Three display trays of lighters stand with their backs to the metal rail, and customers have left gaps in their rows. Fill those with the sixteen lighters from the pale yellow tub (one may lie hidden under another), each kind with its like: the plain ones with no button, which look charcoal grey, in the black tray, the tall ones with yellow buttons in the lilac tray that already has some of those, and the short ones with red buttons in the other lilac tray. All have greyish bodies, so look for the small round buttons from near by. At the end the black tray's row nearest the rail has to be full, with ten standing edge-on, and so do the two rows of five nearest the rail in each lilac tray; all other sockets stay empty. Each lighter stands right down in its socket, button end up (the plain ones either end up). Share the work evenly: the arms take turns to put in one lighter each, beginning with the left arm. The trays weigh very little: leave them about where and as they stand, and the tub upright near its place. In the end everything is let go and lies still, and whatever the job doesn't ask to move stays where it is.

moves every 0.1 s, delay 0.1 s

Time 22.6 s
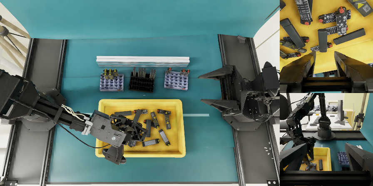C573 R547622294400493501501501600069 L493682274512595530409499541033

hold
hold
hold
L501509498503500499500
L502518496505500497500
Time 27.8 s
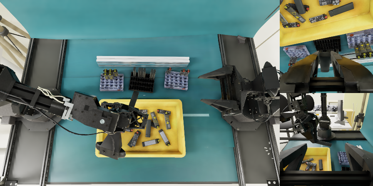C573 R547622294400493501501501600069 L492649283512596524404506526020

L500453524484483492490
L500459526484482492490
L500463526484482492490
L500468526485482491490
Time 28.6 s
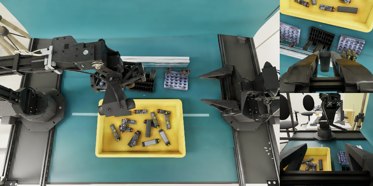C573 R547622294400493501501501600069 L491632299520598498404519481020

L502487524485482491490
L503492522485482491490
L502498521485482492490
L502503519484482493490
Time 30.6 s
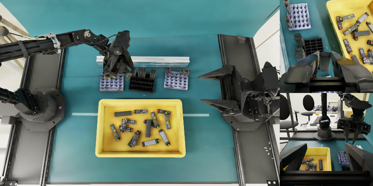C573 R547622294400493501501501600069 L495656322570565471472488405020

L503507505495494498490
L502507504494493498490
L502507504493491497490
L502509504492490497490
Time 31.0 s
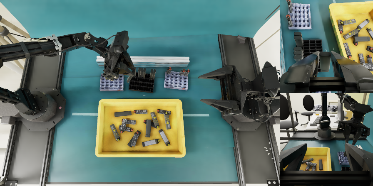C573 R547622294400493501501501600069 L496658322574561472479482404020

L502507504494492497490
L502504504497495498490
L501502503498498499490
L501501504
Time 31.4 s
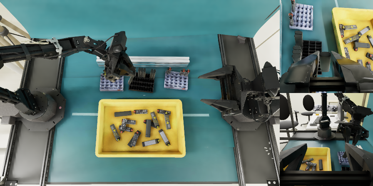C573 R547622294400493501501501600069 L496659322577558474485477404020

L500502503
L500501503
L500500502
hold
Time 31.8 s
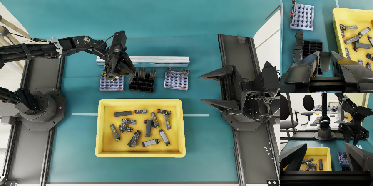C573 R547622294400493501501501600069 L496660323577558475486477404020

hold
hold
R498500499504500497463 L511499504503498496490
R497500499507500493463 L522499508506496493490
R490502495510498488477 L524499506508497491490
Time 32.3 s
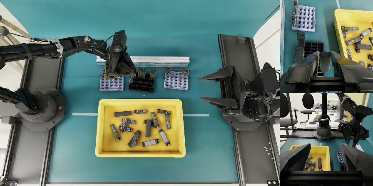C573 R547623294400496501501497600047 L498660325579557477487479403020

R485502492511496486495 L522497501508499491490
R479506490511495484500 L519496499508499491490
R477509489511494483500 L518496498508499491490
R475511488511494482500 L517498496508500491490
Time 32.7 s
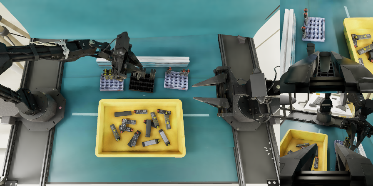C573 R542628292401516499496484599033 L504660327585550485488492401020

R474512487510493482500 L516502495508500491490
R474512488509493484500 L514504494507500492490
R477511489507494487500 L512504493505500493490
R480508490505495489500 L510503494504500494490
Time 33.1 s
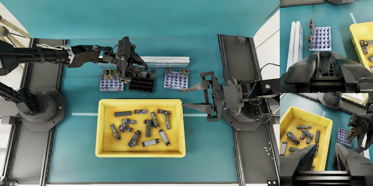C573 R533636288409541495482472594033 L510661328591541492488507401020

R483504491504496492500 L507502494501501496490
R486501493503497495500 L504500493
R489498494503497497500 L502499493
R491497494502497497500 L501498493
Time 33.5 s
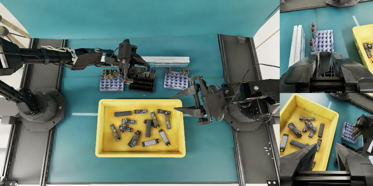C573 R529640286414550494476470592033 L511662328592539493489509401020

R491496495502498498500 L501499493
R491496495501498498500 L501499493
R491495495501498499500 L501498494
R492495495501498499500 L500499497
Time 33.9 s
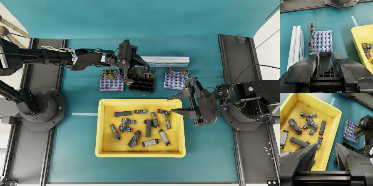C573 R526642285417556493471468590033 L512662327592538492487508401020

R494493496
R496491496
R497489498
R498489498
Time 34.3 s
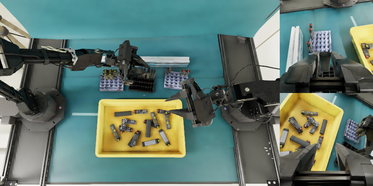C573 R525643284418558493470467590033 L512662326592538491487508401020

R498490498
R498490498
R498491498
R499493499
R500495499
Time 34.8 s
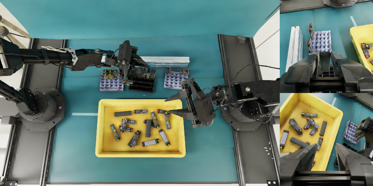C573 R524642284418556493470467590033 L512662326592538491487508401020

R500497500
R501498500
hold
hold
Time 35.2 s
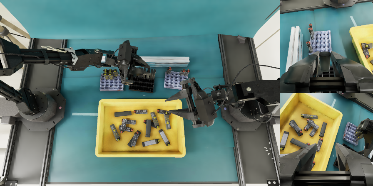C573 R525641283417556492470467590033 L512662326592538491487508401020

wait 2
R498500500503498496500 L500499504503499499490
R497499499505496493500 L500500507506500498490
R490507496507494488500 L501502510507500498490
R483513493509493485500 L501504513506499498490
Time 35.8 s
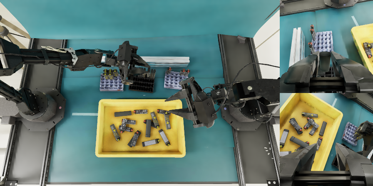C573 R523640283421561492464464586033 L512661327593537492486515402020

R476521490510492484500 L501509514503499499490
R472527487510491484500 L501513516
R479521490508493489500 L500511514
R479522490507494490500 L501512512
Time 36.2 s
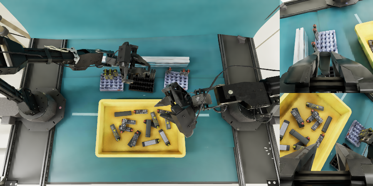C573 R516646280432573493451462579033 L512664329593536493486517403020

R476524489507494489500 L502515510
R476525490507494489500 L502516509
R476527489508494489500 L502517508
R474526488508493489500 L502518507
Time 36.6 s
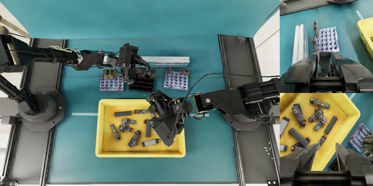C573 R507655276443582496440463571033 L513669331593536493486518403020

R476525488508493490500 L501518506
R476526489508493489500 L500516506
R475527489509493488500 L499516505
R480523491507494489500 L499515504
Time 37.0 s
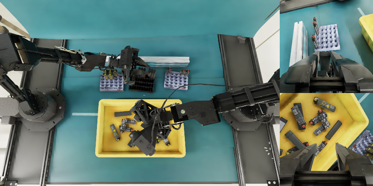C573 R497664272455589500430465562033 L513673331593536493486518403020

R480523491508493489500 L499510504
R479522491509492488500 L498507504
R485517493507494490500 L498505504
R488514493507494490500 L498505503
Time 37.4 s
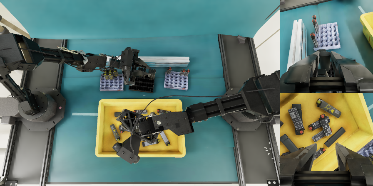C573 R490673269468594505420470552033 L513674331593536494487518402020

R489512495507494490500 L498505504
R490512495507494491500 L498505503
R492509496507494491500 L498504504
R494506496507494491500 L499503503
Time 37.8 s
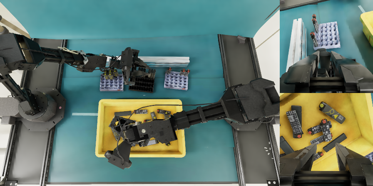C573 R486677267477597510414475545033 L513675331593536494487517402020

R496504498507495492500 L499501502
R497502498506496493500
R498502499507495492500
R498502499508494489500
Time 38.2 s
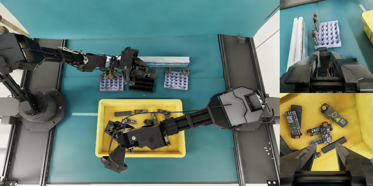C573 R484681266487598518409481537033 L513676332593536494487517402020

R499501500507494491500
R501499500508494490500
R501497501509493489500
R502495501506495492500
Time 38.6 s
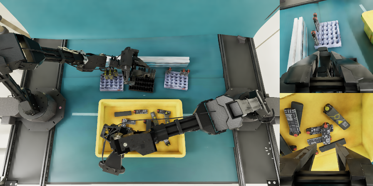C573 R483683266496597525405489529033 L513676332593536494487517402020

R503494500503498496500
R501492500
R501493501
R501494501
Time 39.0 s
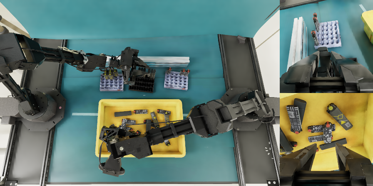C573 R483683266501596529404493526033 L513676332593536494487517402020

R501493501
R501494500
R501495499
R500495499
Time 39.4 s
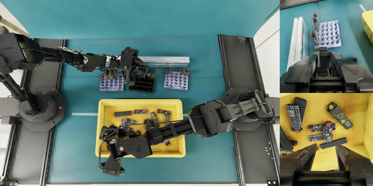C573 R484683266502596529404494526033 L513676332593536494487517402020

R500495500
R500496500
R500496500
R500496500
R500496500
R500496500
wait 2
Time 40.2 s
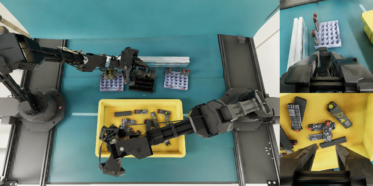C573 R484682266501596529404493526033 L513676332593536494487517402020

hold
R501508499 L501503500
R501517497500499500500 L501506501
R501515498 L501507500
R501509498 L500505500
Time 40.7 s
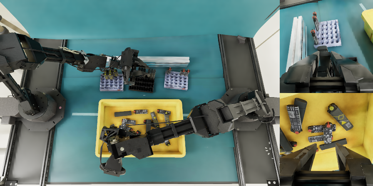C573 R484685266501596529403493524033 L513677332593536494487517402020

R498517499 L500503500
R496526499 L500501499
R495534499
R496537499 L500501498
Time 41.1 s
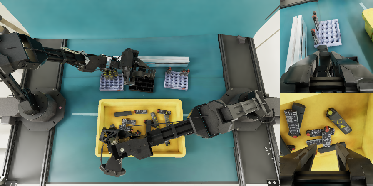C573 R483688265499596529403492524033 L513677332593536494487518402020

R497533499 L500502498
R498527499 L500502497
R499521500 L499501496
R500516500 L499501494
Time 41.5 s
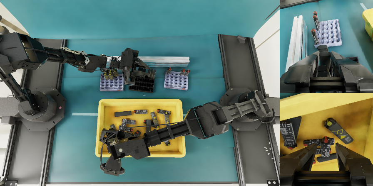C573 R482693265499596529403492524033 L513678332593536495488517402020

R501514500 L499501495499500501490
R501515500 L499501496497501502490
R501515500 L500500498495501502490
R502514500 L500500501494500502490
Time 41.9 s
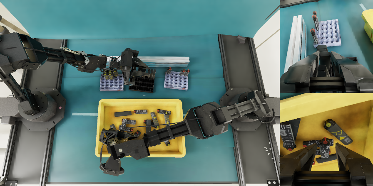C573 R481694265499596529403492524033 L513678332593536493487515402020

R502510501 L501500504494500501490
R501507501 L502498507495500501490
R501505501 L503498508495500500490
R501503500 L503498508495500500490
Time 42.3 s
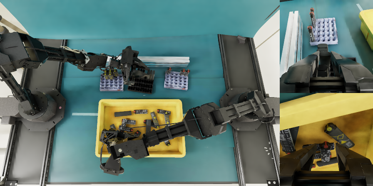C573 R481697265501596529403493524033 L513679332592538490486507401020

L503498509495500500490
L503498509495499500490
L503496508497499500490
L503496506
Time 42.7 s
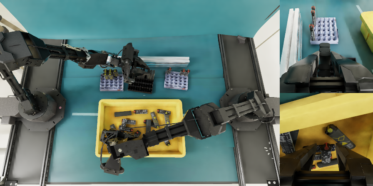C573 R482697265501596529403493525033 L513679334592538487486500401020

L503496505
L503496504
L503496504
L503496504
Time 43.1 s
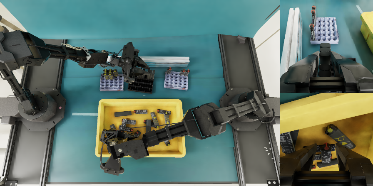C573 R482697265501596529403493525033 L513679334591538487486500401020

L502497504
L501498503
hold
hold
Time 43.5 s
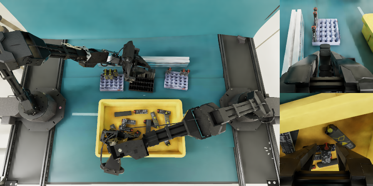C573 R482697265501596529403493525033 L513679335592538488487500401020

hold
hold
R500500500500500500474 L500499500500500499514
R500500500500500500474 L500499500500500499513
R500500500500500500487 L500499499500500500510
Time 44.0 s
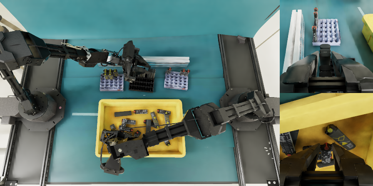C573 R482697265501596529403493525019 L514678335592537488487500401030

R500500500500500500489
R500500500500500500489 L491492496
R500500500500500500489 L482485492
L471480488
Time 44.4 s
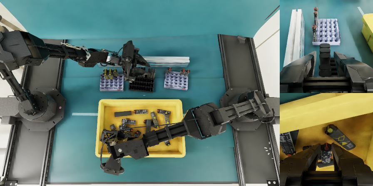C573 R482697265501596529403493525019 L511677334592538488487500401031

L465478486
L463480484
L472486487
L472487487
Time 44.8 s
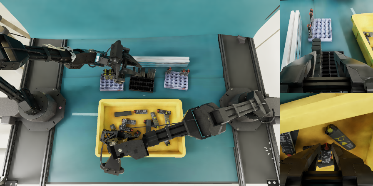C573 R482697265501596529403493525019 L502671330592538488487501401031

L468487485
L463485483
L472489487
L471491487
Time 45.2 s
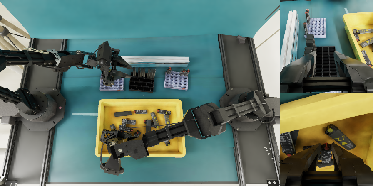C573 R482697265501596529403493525019 L492665326592537488487501401031

L467491485
L463489483
L473493487
L472495486
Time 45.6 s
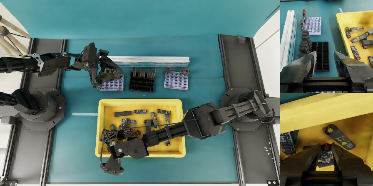C573 R482697265501596529403493525019 L482660321592537489487501401031

L467494484
L463492482
L472497487
L472498487
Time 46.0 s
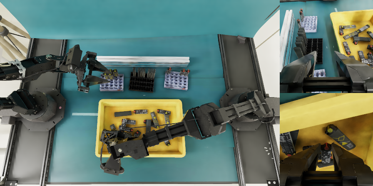C573 R482697265501596529403493525019 L470655316593536489487502401031

L468497485
L464495484
L473499488
L474501488
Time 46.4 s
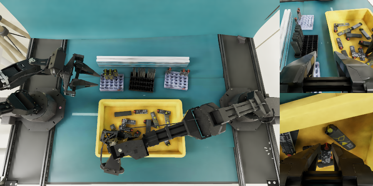C573 R482697265501596529403493525019 L461652311593536489487502401031

L473501487498501502500
L473500488
L477502490498500502500
L483503493497499502500
